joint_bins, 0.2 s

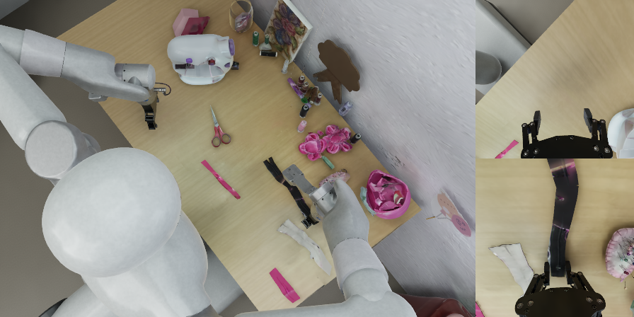R joints 95 30 -137 -92 53 38 29, 381 -176 20, -2 -1 -100, 100 0 -2, 24. L joints -107 90 140 -128 109 -64 -2, 211 339 80, 0 0 -100, 65 76 0, 70. Camera 124 -151 1326, 15 18 -97, 78 -63 0

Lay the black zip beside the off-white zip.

125 160 133 127 90 119 148 69 128 128 128 128 128 128 128 254
